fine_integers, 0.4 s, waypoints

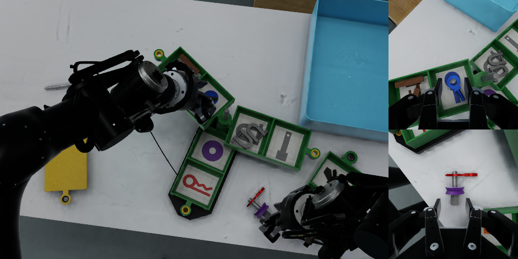R 253 -164 56, -2 25 -97, 77 -61 -17, 46. L 487 7 142, 33 -41 -85, -81 -58 -3, 38. Camera 174 -2 1019, 25 3 -97, 11 -99 0
25265,-16364,5617,-26207,-12480,-1292,4622,48671,693,14215,25056,-13062,7319,3774

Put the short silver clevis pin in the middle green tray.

25187,-16106,2450,-26227,-12501,-1261,4640,48693,700,14225,25068,-13044,7335,3775
